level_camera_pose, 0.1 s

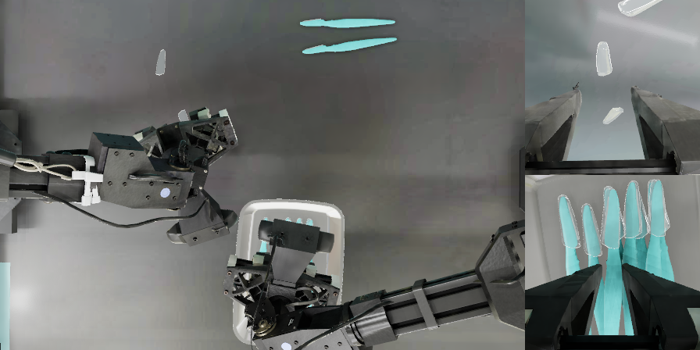R 13 837 -113, 6 94 33, 98 1 -19, 11. L -137 823 83, -12 92 38, -95 1 -32, 36. Camera 870, -2 100 1, 100 2 0
R503709222506594533598501481011 L466706271488592538405501468036

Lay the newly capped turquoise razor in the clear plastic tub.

R504711223507593535598499482024 L465706272487592538406500466037
